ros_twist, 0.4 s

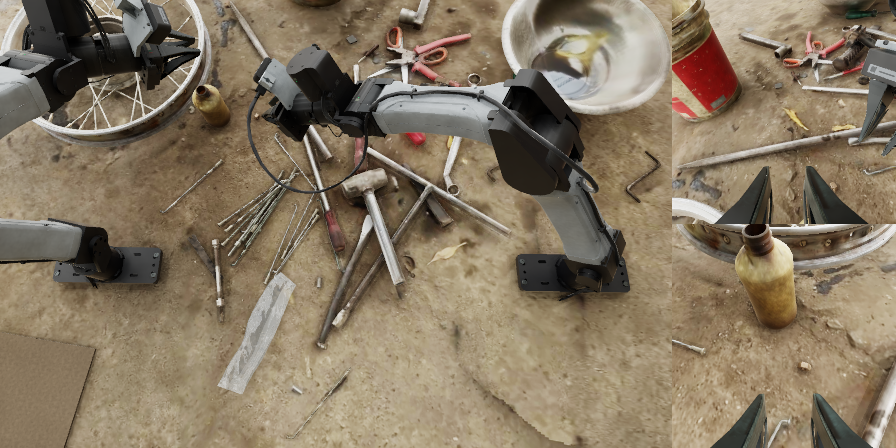R 293 132 86, 31 75 -58, 92 -38 1, 28. L 339 255 206, 48 -78 -40, -88 -43 -22, 21. Camera -141 -11 767, 29 2 -96, 2 -100 -1

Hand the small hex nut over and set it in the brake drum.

right_twist: {linear: {x: 0.030, y: 0.041, z: -0.047}, angular: {x: -0.02, y: 0.02, z: -0.23}}
right_gripper: {position: 0.027}
left_twist: {linear: {x: -0.005, y: 0.010, z: 0.005}, angular: {x: -0.01, y: 0.01, z: 0.00}}
left_gripper: {position: 0.022}
